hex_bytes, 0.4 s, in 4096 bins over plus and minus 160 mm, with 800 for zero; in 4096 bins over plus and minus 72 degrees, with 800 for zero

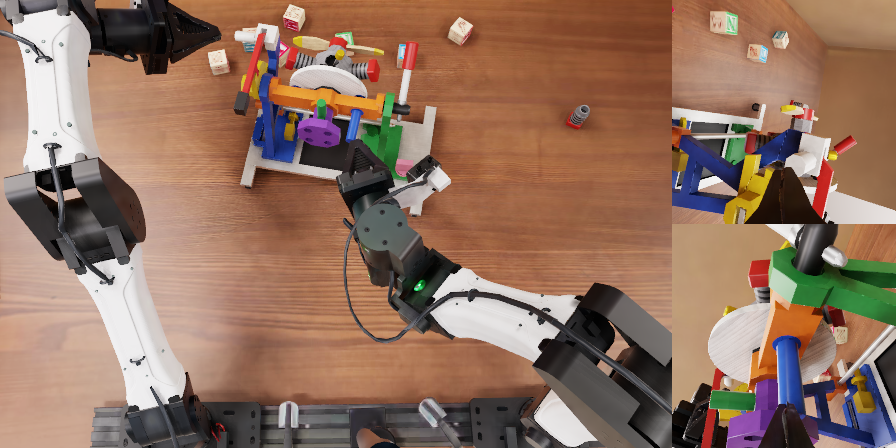R 22 703 328, -21 17 96, 22 97 -12, 0. L -180 666 486, 86 41 31, 39 -91 14, 0. Camera 886, -1 95 30, 100 1 0

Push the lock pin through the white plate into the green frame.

8A985C6DE787833726D84800800800800800800FFF
